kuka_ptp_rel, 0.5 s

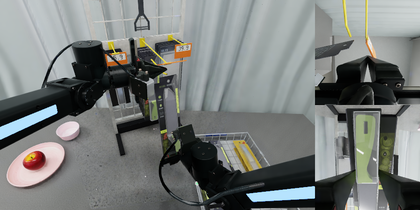R joints 38 81 17 48 20 4, 320 -76 262, 92 30 -26, -31 95 -2, 41. L joints -22 87 72 12 50 91, 358 -32 517, 31 -95 -2, 2 -1 100, 0. Camera -57 3 709, 80 -4 -60, -6 -100 -1

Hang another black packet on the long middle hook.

R: PTP_REL {A1 0.10, A2 0.11, A3 0.16, A4 0.04, A5 0.35, A6 0.00}
R: GRIP(0.0)
